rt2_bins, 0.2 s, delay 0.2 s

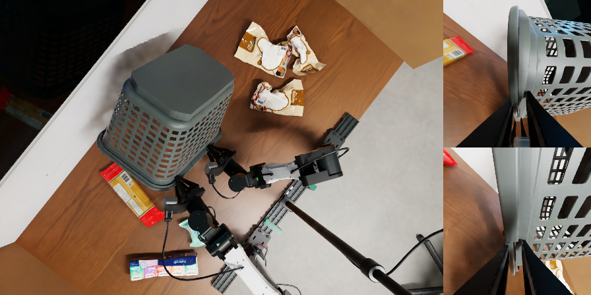R 378 21 136, 98 -7 -19, 9 -69 72, 17. L 390 166 275, 91 -24 -34, 8 -70 71, 18. Camera 324 25 1275, 2 -3 -100, -79 -61 0

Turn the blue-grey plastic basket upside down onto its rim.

0 127 119 125 112 131 132 255 126 126 112 113 132 133 255
